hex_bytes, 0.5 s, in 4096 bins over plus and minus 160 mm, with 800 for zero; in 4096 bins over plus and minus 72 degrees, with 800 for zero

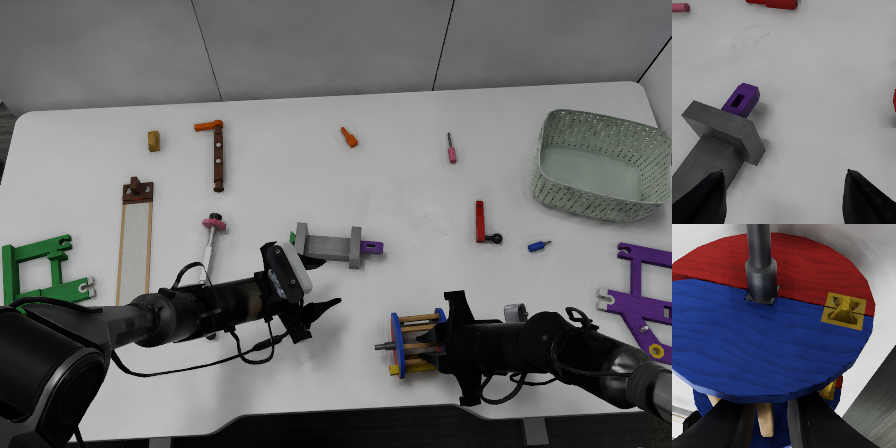R 114 780 182, -50 84 20, 10 29 -95, 15. L -32 782 277, 73 57 38, 36 15 -92, 54. Camera 861, -2 90 43, 100 2 0

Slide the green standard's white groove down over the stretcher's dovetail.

71973F5DF83B7CD655DB356123F5FEA0A6BD738752
